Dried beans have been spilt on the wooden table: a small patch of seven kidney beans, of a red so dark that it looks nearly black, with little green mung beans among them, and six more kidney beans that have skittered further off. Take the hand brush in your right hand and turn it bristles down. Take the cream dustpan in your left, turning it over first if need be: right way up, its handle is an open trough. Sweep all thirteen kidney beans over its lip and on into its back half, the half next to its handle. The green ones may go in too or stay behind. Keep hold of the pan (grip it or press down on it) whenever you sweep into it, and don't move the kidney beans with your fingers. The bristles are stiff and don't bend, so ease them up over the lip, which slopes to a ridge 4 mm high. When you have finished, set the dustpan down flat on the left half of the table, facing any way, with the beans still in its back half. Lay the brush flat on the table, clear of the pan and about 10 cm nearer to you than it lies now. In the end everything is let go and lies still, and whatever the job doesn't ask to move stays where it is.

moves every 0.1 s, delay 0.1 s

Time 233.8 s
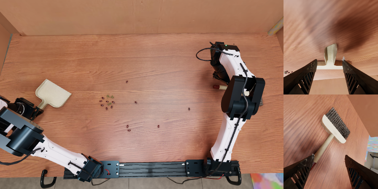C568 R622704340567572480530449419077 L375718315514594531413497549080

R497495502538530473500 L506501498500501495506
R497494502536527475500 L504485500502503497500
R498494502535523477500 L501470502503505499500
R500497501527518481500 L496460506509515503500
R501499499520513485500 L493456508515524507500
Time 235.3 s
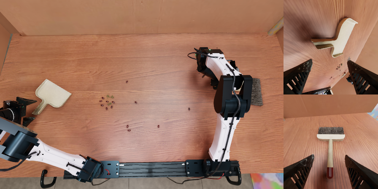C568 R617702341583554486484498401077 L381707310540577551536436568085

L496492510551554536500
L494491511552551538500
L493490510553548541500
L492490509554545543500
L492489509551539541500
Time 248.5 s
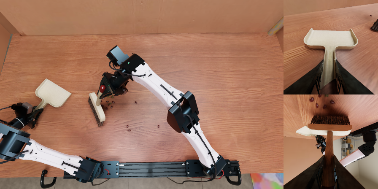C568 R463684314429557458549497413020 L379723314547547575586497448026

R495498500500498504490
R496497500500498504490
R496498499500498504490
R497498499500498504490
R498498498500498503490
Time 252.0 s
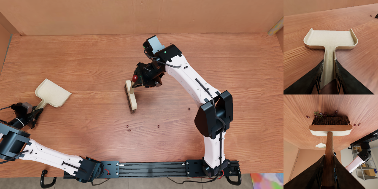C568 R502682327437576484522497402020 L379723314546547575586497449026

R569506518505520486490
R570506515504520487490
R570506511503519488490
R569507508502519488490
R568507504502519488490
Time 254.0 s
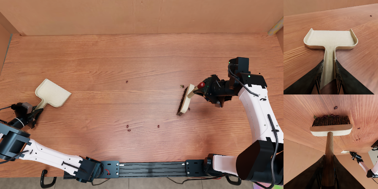C568 R565681318444579523456495410020 L379723314546547575586497449026

R503479497497503491490
R488474505501497493490
R459472510505485495490
R435471512507476498490
R419472504507471500490
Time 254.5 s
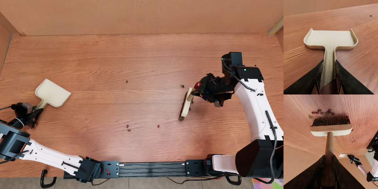C568 R555678317449585509468490406020 L379723314546547575586497449026

R415474497507470501490
R414476486506471502490
R415476481507472502490
R417478471506472503490
R419478465506473504490
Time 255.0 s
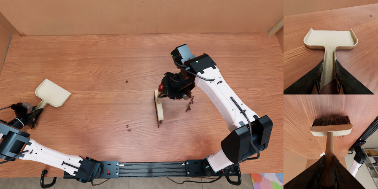C568 R523677311450586487507489401020 L379723314546547575586497449026

R423479459506474505490
R424479455507474506490
R433481454507477507490
R440482455507479508490
R454484461506483508490
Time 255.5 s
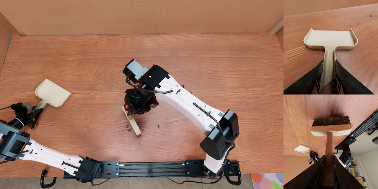C568 R491679290459586469547490412020 L379723314546547575586497449026

R461484466506486508490
R473483475505490507490
R479482482504493507490
R486481492504496507490
R489480498503498507490
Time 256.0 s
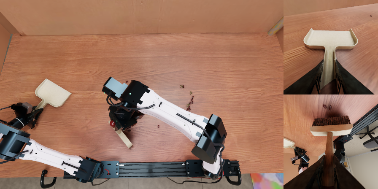C568 R483681279463586464559492420020 L379723314546547575586497449026

R491480500503499507490
R491480501503499507490
R491480501503499507490
R491480501503499507490
R492482500503499506490
R494485499502499504490
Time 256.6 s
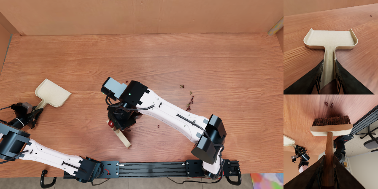C568 R481679280461585465559495420020 L379723314546547575586497449026

R497489498501499503490
R499492499
R502496498
R502496499
R502496499
R502497499
R502497499
R502497499
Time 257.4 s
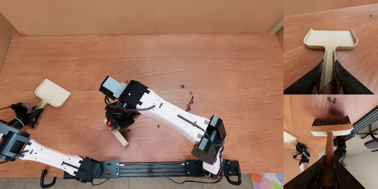C568 R480677280459584466560497420020 L379723314546547575586497449026

R502497500
R501497500
R501497500
hold
hold
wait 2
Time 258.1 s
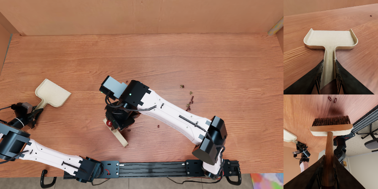C568 R480676279458584466561498420020 L379723314546547575586497449026

hold
R500503501501500499490
R499505501503499499490
R500508500503498499490
R501512499504498498490
R503515497503498498490
R505518497502499498490
R509518499
R512517501502501498490
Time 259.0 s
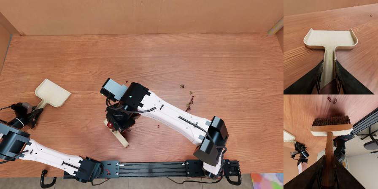C568 R481679278459585466562499422020 L379723314546547575586497449026

R517513507501504498490
R521510512501506498490
R525508519501508498490
R528507522501509498490
R531508522502508498490
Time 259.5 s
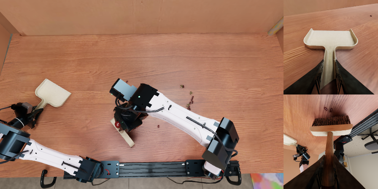C568 R489681281457585468557498418020 L379723314546547575586497449026

R533508522502507498490
R535508522501506498490
R537509523501506498490
R540509521500506498490
R541509519500505498490
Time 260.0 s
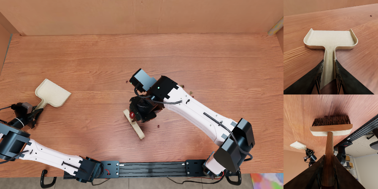C568 R503681290454585475548500412020 L379723314546547575586497449026

R540509517499505498490
R537508515499504498490
R537510513499504497490
R535510513499503498490
R536509512499503498490
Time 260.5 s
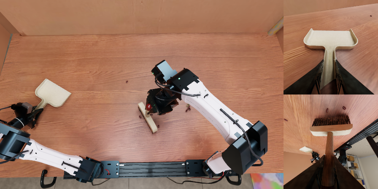C568 R518681297453585479540500408020 L379723314546547575586497449026

R537509511499502499490
R538508510500502499490
R540508510500501499490
R541508510499501499490
R542508510499501499490
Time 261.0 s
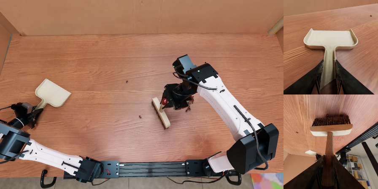C568 R534681303452586482534499406020 L379723314546547575586497449026

R542509509
R541509509
R541509509500498499490
R540509511
R538509513
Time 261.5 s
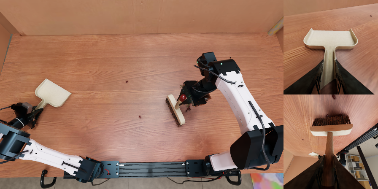C568 R551680306451585484531500405020 L379723314546547575586497449026

R537511514499498498490
R535512514499498497490
R534512513499498497490
R528510511498499497490
R523508509497500497490
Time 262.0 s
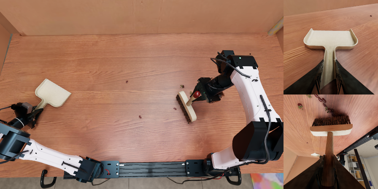C568 R564680310450585485529501404020 L379723314546547575586497449026

R513503506495502497490
R506498503494504496490
R497492506494505497490
R491488510495507499490
R474489526496509502490
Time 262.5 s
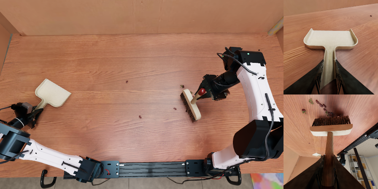C568 R565674311451586487526500403020 L379723314546547575586497449026

R458492539495511506490
R438496548491511511490
R426499551489512514490
R416502545486511515490
R412502536483510515490
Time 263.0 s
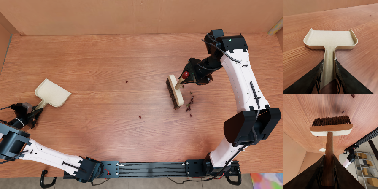C568 R541669328440580491519503402020 L379723314546547575586497449026

R410505524482506514490
R409508517483503512490
R415516507487497508490
R421522500491493505490
R439528499496492502490
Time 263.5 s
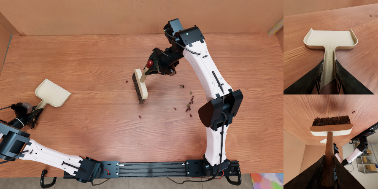C568 R506668334430569480523496403020 L379723314546547575586497449026

R454531500499492500490
R473530504499495498490
R484530508499498497490
R492528506498500497490
R495527504497500496490
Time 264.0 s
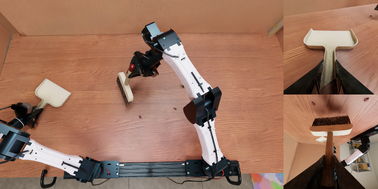C568 R494673334431568477531499405020 L379723314546547575586497449026

R496526502496500496490
R496525501495500496490
R497525501495500496490
R497525501495500496490
R497524501496500496490
R497524501496500496490
R497521501496500496490
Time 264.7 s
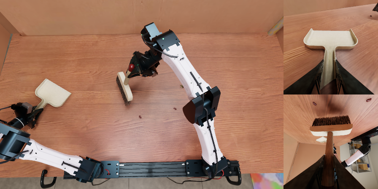C568 R493675334432569476531497405020 L379723314546547575586497449026

R499514501497500497490
R500506501
R500497502
R500494501
R500494500
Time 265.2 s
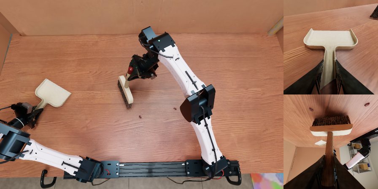C568 R493680334434570473531494405020 L379723314546547575586497449026

R500496500
R500496500
R500496500
R500497500
hold
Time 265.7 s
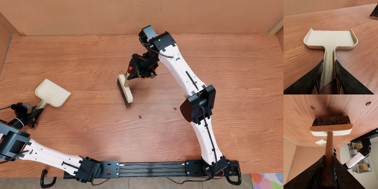C568 R493679334433570474532495405020 L379723314546547575586497449026

hold
R499501501501501501490
R498503503
R498506502501501500490
R497506501502501499490
R501509501501502498490
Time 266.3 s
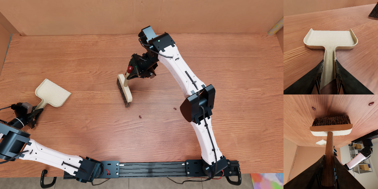C568 R492682336433570476530496405020 L379723314546547575586497449026

R505509501501504497490
R514507506500508496490
R523507512500511496490
R533507518500514495490
R543507524500517494490
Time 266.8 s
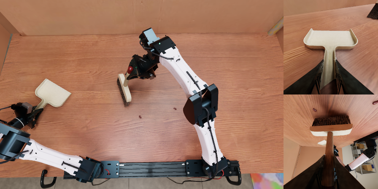C568 R493682337430569480524497403020 L379723314546547575586497449026

R552507527500518492490
R555507526500518490490
R556508524500516490490
R556509523500515489490
R557509521500514489490
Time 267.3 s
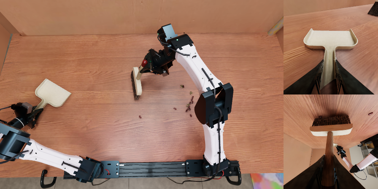C568 R510682346430571493506496400020 L379723314546547575586497449026

R558509519501514489490
R560509516500515488490
R561510514500515487490
R561510511499515487490
R562511508499515486490
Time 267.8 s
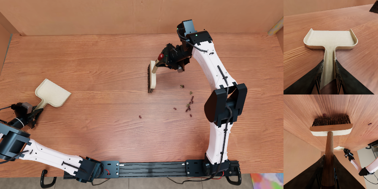C568 R529682353435576505489497401020 L379723314546547575586497449026

R563511505498514486490
R563511503498514486490
R561511501498514486490
R559511499498513487490
R556510496499512489490
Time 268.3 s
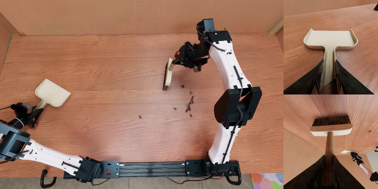C568 R547681356443581514473498404020 L379723314546547575586497449026

R554510494499511492490
R553510490499511493490
R553511490499512494490
R554511486498513494490
R556511483498514494490
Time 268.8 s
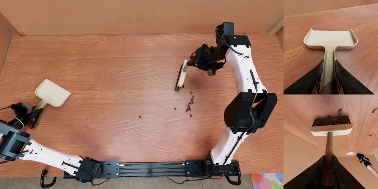C568 R563681354446582521461498408020 L379723314546547575586497449026

R556511480497515494490
R556511477497516494490
R553511475496515494490
R551511472496515495490
R546511471496514495490
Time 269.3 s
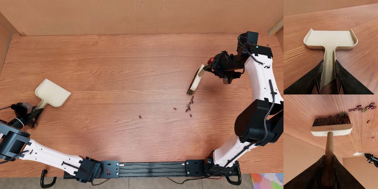C568 R581681347451582530445498417020 L379723314546547575586497449026

R543511470496514495490
R537512470496513496490
R533512470495512496490
R525509474494510497490
R519507477493508497490
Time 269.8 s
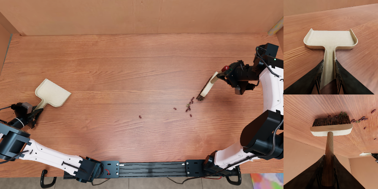C568 R594681337458583537432498427020 L379723314546547575586497449026

R511499483494505498490
R505491486495503498490
R490487493497496497490
R478483500501489496490
R450484504504478496490
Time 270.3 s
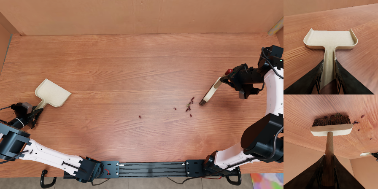C568 R593678333458585531432493427020 L379723314546547575586497449026

R427489503504470497490
R412494495503464498490
R409497488503463499490
R410500479502462499490
R411501473501462500490
